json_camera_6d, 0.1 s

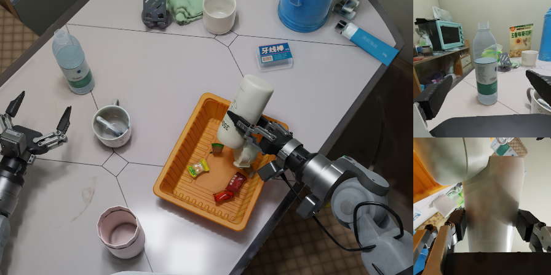R 66 -50 1092, -70 -59 40, -57 12 -82, 60. L -329 -82 1121, 33 -87 37, 95 30 -13, 100. Camera 1132, 0 -38 -92
{"right": {"position": [0.066, -0.050, 1.092], "rotation": [-0.437, 0.797, 0.416, -0.567, 0.116, -0.816], "gripper": 0.060}, "left": {"position": [-0.329, -0.082, 1.121], "rotation": [-0.001, -0.390, -0.921, 0.945, 0.300, -0.128], "gripper": 0.100}}

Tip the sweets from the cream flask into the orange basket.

{"right": {"position": [0.066, -0.050, 1.091], "rotation": [-0.438, 0.793, 0.423, -0.568, 0.120, -0.814], "gripper": 0.044}, "left": {"position": [-0.329, -0.082, 1.121], "rotation": [-0.002, -0.390, -0.921, 0.945, 0.301, -0.130], "gripper": 0.100}}
